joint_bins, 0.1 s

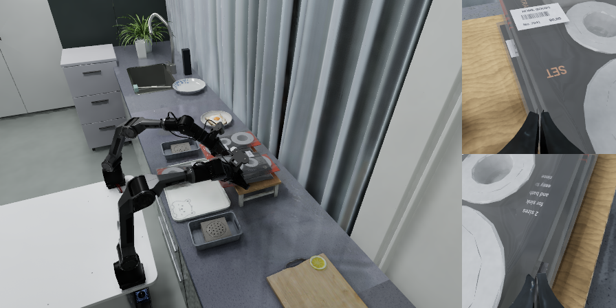R joints 3 103 -93 35 45 -27, 482 -189 174, 63 43 -65, 37 -90 -23, 0. L joints -37 120 -122 13 48 -29, 488 -32 177, 70 -32 -64, -32 -94 13, 0. Camera 84 -1063 977, 31 75 -59, 92 -38 0

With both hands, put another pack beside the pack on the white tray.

129 128 128 127 128 129 0 127 128 128 127 128 129 0
